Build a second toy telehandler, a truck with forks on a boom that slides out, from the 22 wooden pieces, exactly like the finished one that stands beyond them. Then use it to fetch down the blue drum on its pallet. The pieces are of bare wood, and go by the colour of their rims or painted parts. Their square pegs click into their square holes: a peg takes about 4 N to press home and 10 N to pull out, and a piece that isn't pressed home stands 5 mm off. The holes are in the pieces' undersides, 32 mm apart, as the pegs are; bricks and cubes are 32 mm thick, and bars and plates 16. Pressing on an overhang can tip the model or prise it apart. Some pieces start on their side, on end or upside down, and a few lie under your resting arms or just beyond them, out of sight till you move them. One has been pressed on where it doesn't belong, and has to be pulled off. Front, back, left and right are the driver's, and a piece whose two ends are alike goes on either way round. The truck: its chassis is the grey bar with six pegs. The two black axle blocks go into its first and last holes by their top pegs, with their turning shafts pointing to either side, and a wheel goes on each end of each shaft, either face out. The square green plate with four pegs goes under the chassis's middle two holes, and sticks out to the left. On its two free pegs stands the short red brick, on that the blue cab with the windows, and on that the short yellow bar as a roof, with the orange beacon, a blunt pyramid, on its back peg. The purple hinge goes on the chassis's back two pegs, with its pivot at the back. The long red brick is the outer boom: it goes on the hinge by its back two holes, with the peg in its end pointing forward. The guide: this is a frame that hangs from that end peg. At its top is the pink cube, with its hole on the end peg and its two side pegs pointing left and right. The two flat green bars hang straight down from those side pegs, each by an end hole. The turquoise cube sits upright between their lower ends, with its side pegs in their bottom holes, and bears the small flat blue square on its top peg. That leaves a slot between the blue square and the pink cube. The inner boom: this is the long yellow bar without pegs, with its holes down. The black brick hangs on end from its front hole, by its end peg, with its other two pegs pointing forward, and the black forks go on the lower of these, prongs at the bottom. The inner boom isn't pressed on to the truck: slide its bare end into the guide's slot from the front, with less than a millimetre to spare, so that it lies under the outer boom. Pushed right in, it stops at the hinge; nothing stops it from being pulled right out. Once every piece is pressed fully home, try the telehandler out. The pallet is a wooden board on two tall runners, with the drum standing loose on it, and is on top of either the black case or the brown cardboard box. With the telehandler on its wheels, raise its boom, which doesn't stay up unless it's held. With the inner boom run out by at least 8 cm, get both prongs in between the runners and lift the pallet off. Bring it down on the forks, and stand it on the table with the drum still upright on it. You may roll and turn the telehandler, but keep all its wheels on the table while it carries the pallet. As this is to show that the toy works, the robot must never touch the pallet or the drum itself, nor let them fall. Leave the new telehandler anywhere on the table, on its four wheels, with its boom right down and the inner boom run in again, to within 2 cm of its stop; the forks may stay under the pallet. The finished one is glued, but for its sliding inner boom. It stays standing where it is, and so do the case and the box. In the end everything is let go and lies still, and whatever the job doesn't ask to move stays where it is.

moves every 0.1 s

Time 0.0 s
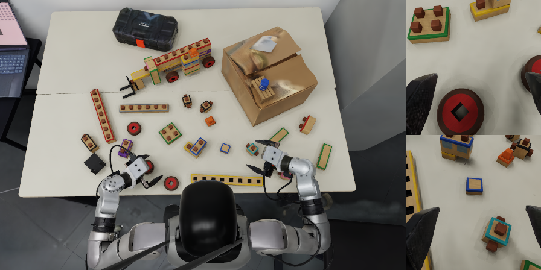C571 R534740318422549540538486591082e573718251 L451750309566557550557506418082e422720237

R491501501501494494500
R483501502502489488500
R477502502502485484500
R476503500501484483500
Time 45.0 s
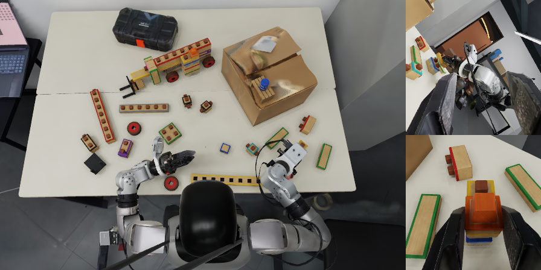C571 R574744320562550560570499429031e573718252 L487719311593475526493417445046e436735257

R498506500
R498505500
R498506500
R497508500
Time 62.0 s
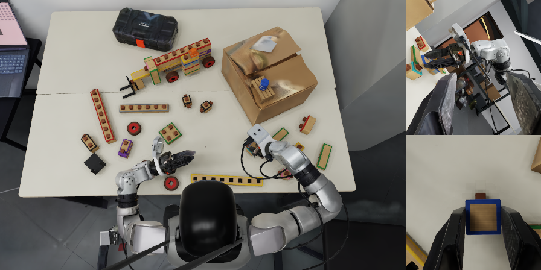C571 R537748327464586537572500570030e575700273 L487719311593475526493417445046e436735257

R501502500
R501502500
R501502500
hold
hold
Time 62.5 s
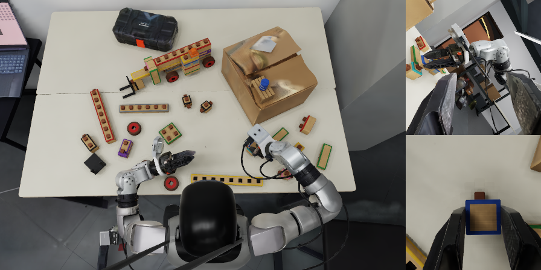C571 R537748327464586537572499570030e575700273 L487719311593475526493417445046e436735257

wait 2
R499501499
R499502498
R499502499
R499501500
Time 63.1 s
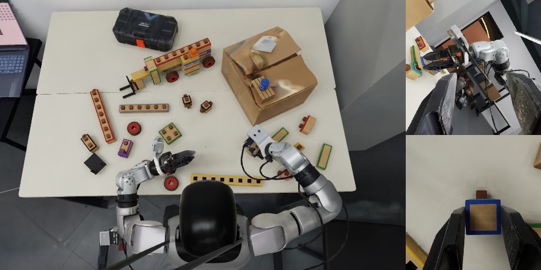C571 R537749326464586537571500570030e575700273 L487719311593475526493417445046e436735257

R499503500
R500505500
R500504501
R501504499
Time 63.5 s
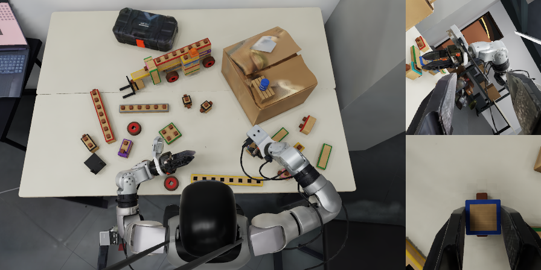C571 R536750327463585538571499570030e575701273 L487719311593475526493417445046e436735257

R502504499
R501504498
R502504497
R502504497
R502504498
R502504498
R502500499498501500490
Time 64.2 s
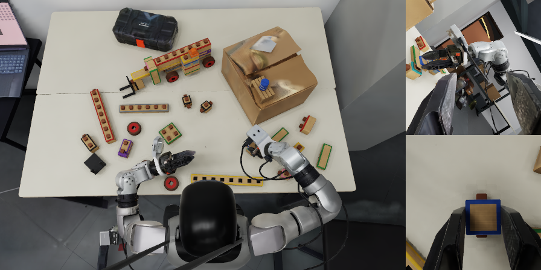C571 R536750327463585538571499571030e575701273 L487719311593475526493417445046e436735257

R501496500
R501497499
R500497499
R500498499
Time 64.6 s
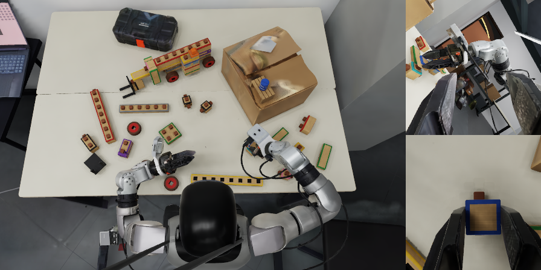C571 R537749327465586537572499570030e575700273 L487719311593475526493417445046e436735257

R500498499
hold
hold
hold
hold
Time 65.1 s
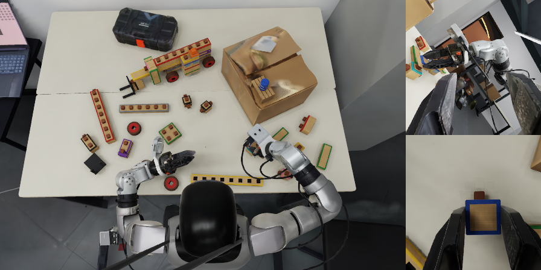C571 R537749327464586537572500570030e575700273 L487719311593475526493417445046e436735257

hold
R499500499
R498501499
R498502499
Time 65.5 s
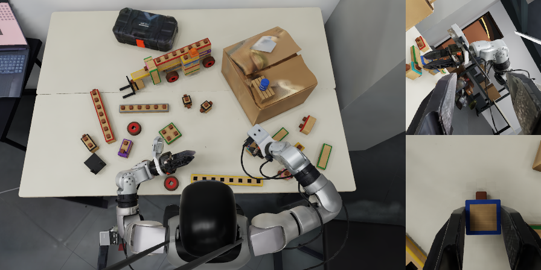C571 R537749327464586537572500570030e575700273 L487719311593475526493417445046e436735257

R499502499
R499504499
R499506499
R499505500
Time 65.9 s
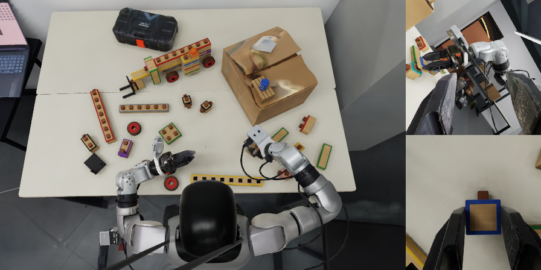C571 R536750326463585537572501570030e575701273 L487719311593475526493417445046e436735257

R500504500
R501504499
R501504499
R501504499
R501504499
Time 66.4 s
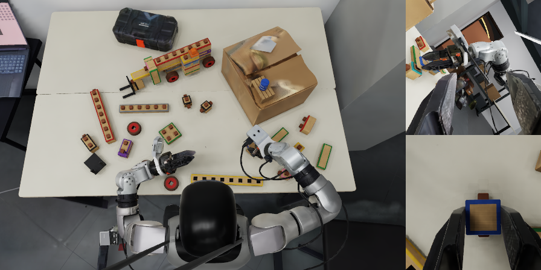C571 R536750327463585537571500570030e575701273 L487719311593475526493417445046e436735257

R502504499
R502503498
R502504498
R501500500
R501496501
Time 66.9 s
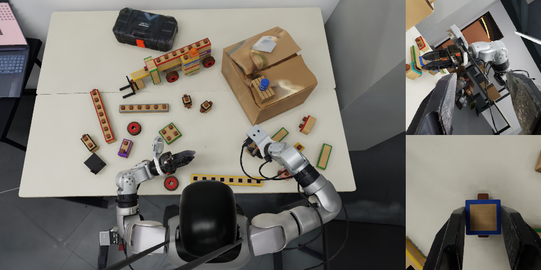C571 R536750327463585537571500570030e575701273 L487719311593475526493417445046e436735257

R502497501
R502497501
R501497501
R501497502
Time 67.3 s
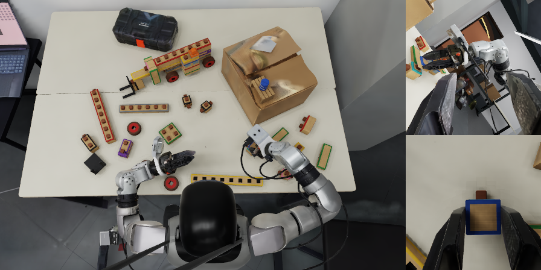C571 R537749327464586536572500570031e575700273 L487719311593475526493417445046e436735257

R500498502
R500498502
R500498502
R500498501
R500498501
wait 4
R499500500
R498500500
R498501500
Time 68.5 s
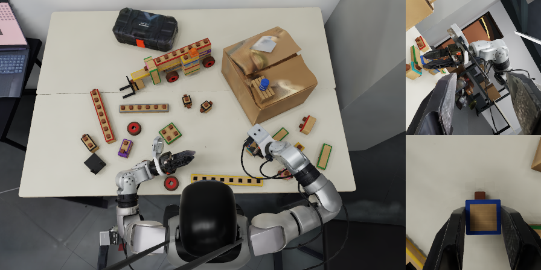C571 R537749327464586537572500570031e575700273 L487719311593475526493417445046e436735257

R498502499
R500505499
R500507498
R500506499
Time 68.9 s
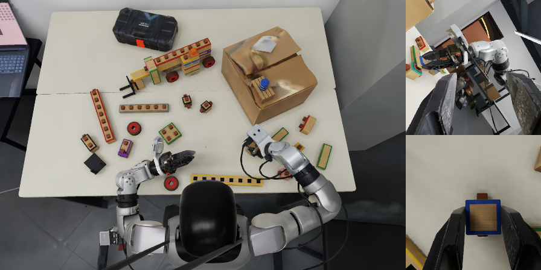C571 R536749327463585537572501570031e575701273 L487719311593475526493417445046e436735257

R501505499
R502504499
R502504499
R502504499
R502504499
R502504499
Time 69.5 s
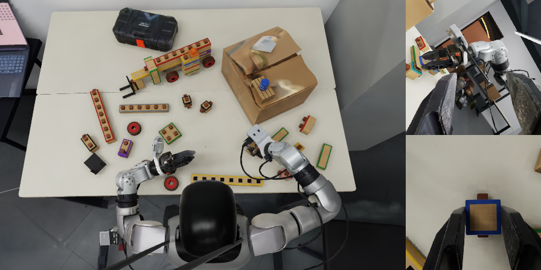C571 R536750327463585537571500570031e575701273 L487719311593475526493417445046e436735257

R502504498
R502503498
R502503498
R501500499
R501496500
R502497500
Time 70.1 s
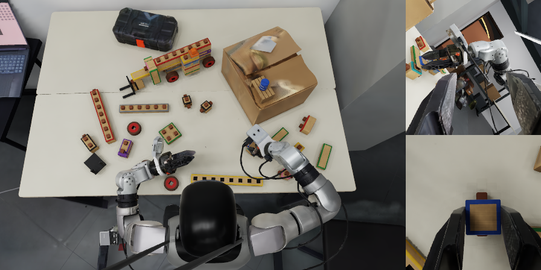C571 R537750327464586537571500570031e575701273 L487719311593475526493417445046e436735257

R502497500
R500496501
R500496501
R499497501
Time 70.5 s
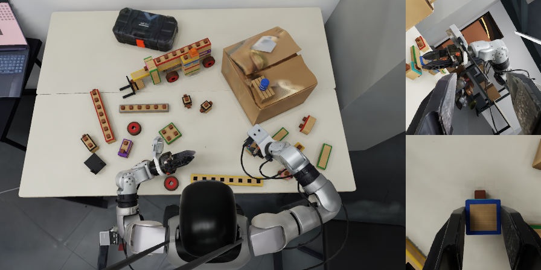C571 R537750327465586537572500570031e575700273 L487719311593475526493417445046e436735257

R499497501
R499497501
R499497501
R499498501
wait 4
R499500500
R497500499
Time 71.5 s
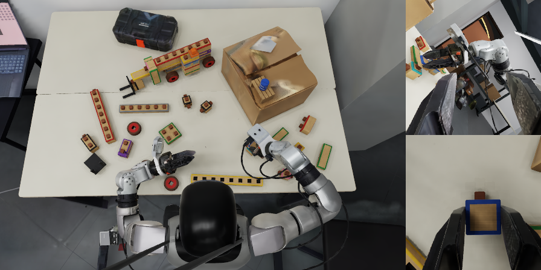C571 R537749327464586537572500570031e575700273 L487719311593475526493417445046e436735257

R498501499
R498502499
R499504499
R499507498
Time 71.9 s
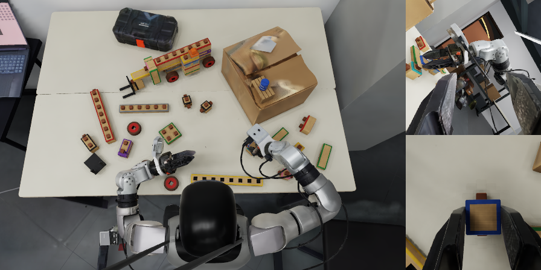C571 R536749327464585537572500570031e575700273 L487719311593475526493417445046e436735257

R500507498
R501505499
R501504499
R501504499
R501504499
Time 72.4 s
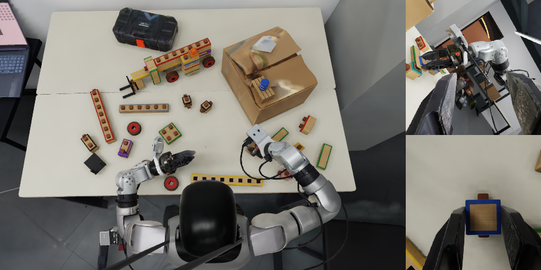C571 R536750327463585537572501570031e575701273 L487719311593475526493417445046e436735257

R501504498
R502504498
R502504498
R502504498
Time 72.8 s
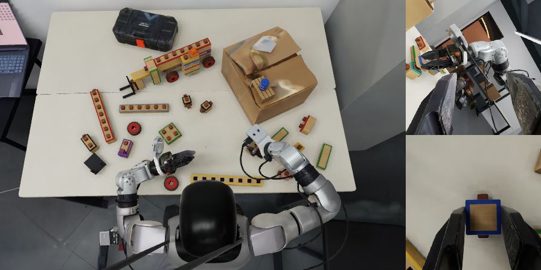C571 R536750327463585538571500570031e575701273 L487719311593475526493417445046e436735257

R501500499
R502497500
R502497500
R502497500
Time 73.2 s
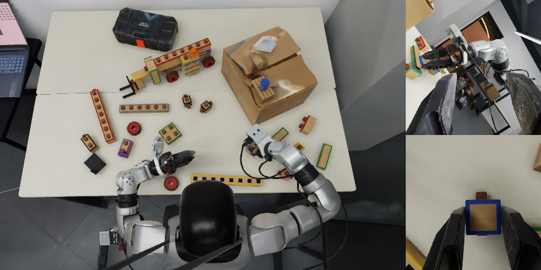C571 R536750327464586537572500570031e575701274 L487719311593475526493417445046e436735257

R501497501
R501497501
R500498501
R500497501
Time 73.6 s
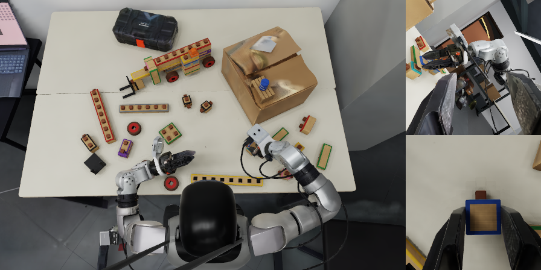C571 R537749327464586537572500570031e575700273 L487719311593475526493417445046e436735257

R500498501
R500498501
R499498501
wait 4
R500500499500500501490
R500501499
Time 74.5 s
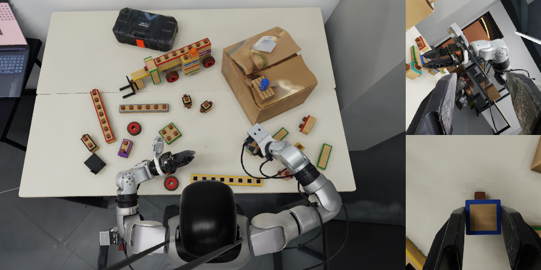C571 R537749327464586537572500570031e575700273 L487719311593475526493417445046e436735257

R500502499
R499502499
R500505498
R500507498
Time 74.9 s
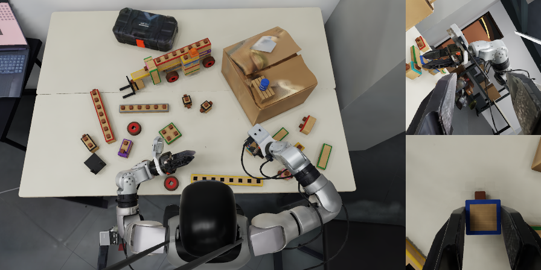C571 R537749327463585537572501569031e575700273 L487719311593475526493417445046e436735257

R500506499
R500504499
R501503499
R501503499
R501502500
R501502499
